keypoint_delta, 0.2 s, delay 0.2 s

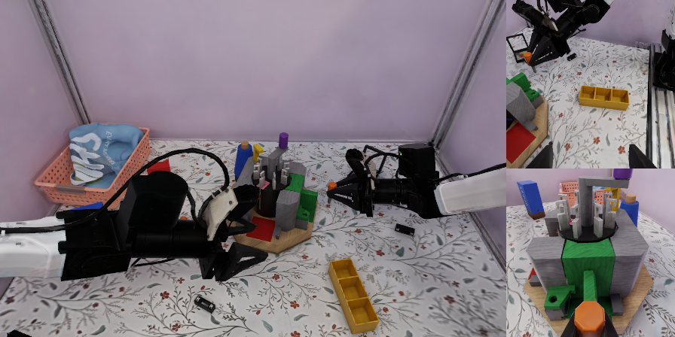R 183 548 557, -91 27 31, 32 0 95, 18. L -1 454 343, 88 40 26, 29 -2 -96, 62. Camera 679, 0 65 76, 100 0 0

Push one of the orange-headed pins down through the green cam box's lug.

R445466477503502509494501484 L500500500501500496498501504
